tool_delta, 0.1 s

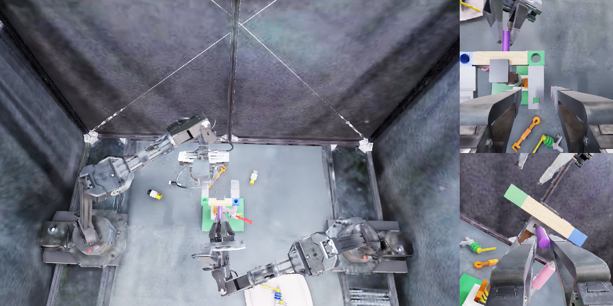R -3 1044 260, -11 -21 97, 82 -57 -3, 11. L -54 979 357, -1 85 -53, -100 0 0, 32. Camera 1256, 2 90 42, 100 -3 0

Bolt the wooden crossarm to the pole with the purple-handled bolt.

R499498502501499499497 L500500500500500500499
